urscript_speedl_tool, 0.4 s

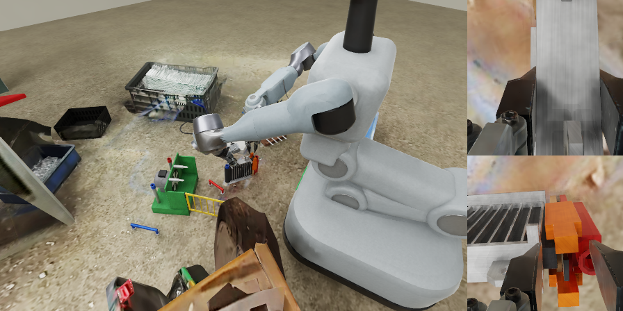R 95 932 950, 0 100 -1, 93 0 38, 29. L 24 982 900, 53 82 21, 37 0 -93, 29. Camera 1090, 0 71 70, 100 0 0

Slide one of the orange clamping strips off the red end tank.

speedl(in_tool([-0.002, -0.002, 0.047, 0.00, 0.00, 0.00]), a=5) # right
rq_move(194) # right
speedl(in_tool([0.000, 0.000, 0.000, 0.00, 0.00, 0.00]), a=5) # left
rq_move(255) # left
